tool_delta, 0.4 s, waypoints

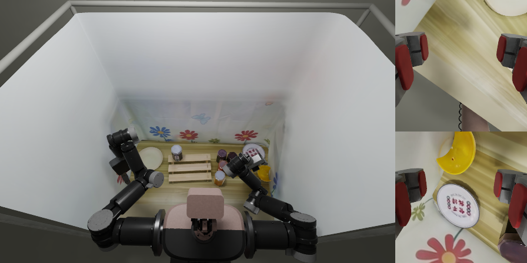R 404 1165 514, 43 86 27, -83 50 -25, 105. L -390 1114 431, 0 100 -1, 78 1 62, 106. Camera 1314, 0 82 57, 100 0 0

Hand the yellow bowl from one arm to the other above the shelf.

R522545520498503518501 L500500500500500500501
